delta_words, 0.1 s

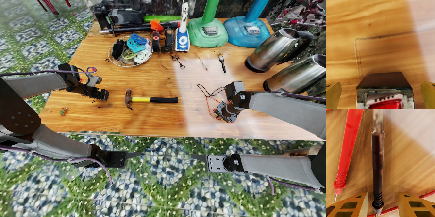R 325 559 186, 10 99 6, 69 -2 -73, 28. L -413 534 327, 7 94 33, 98 -1 -19, 85. Camera 572, -2 92 39, 100 2 0

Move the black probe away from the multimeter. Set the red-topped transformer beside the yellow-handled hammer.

R right 1 down 1 away 6 tipaway 2 close 1 L right 2 down 2 near 2 tipaway 0 close 1
